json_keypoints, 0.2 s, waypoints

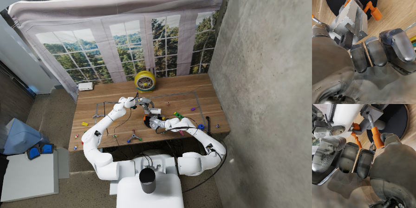R 454 -63 143, 71 -11 -70, -14 -99 2, 15, tips -33 -153 235, -33 -177 236, -11 -149 138, 8 -150 135, 27 -154 126. L 547 -30 186, -34 -27 -90, 91 -31 -26, 46, tips -56 140 234, -57 197 235, -27 152 133, -6 155 129, 17 164 122. Camera -182 -35 1406, 55 -3 -84, -7 -100 -1
{"right": {"points": [368.7, -49.7, 226.8, 456.2, -45.3, 142.9, 451.4, -80.2, 143.5], "thumb": [-33.3, -153.2, 235.3], "index": [-33.4, -177.4, 236.4], "middle": [-11.1, -148.7, 138.0], "ring": [8.4, -149.7, 135.3], "little": [27.5, -154.4, 126.1]}, "left": {"points": [587.9, 2.2, 293.7, 576.9, -40.5, 177.2, 516.4, -19.8, 194.2], "thumb": [-56.2, 140.3, 234.3], "index": [-57.1, 197.2, 234.6], "middle": [-26.5, 151.8, 133.2], "ring": [-5.7, 155.2, 129.0], "little": [16.7, 163.7, 121.9]}}

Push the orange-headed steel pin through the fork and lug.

{"right": {"points": [371.8, -50.0, 227.3, 458.0, -53.5, 143.3, 455.2, -73.3, 143.7]}, "left": {"points": [588.0, 2.2, 293.7, 556.0, -33.2, 183.1, 537.7, -26.9, 188.2], "index": [-57.0, 197.2, 234.6]}}
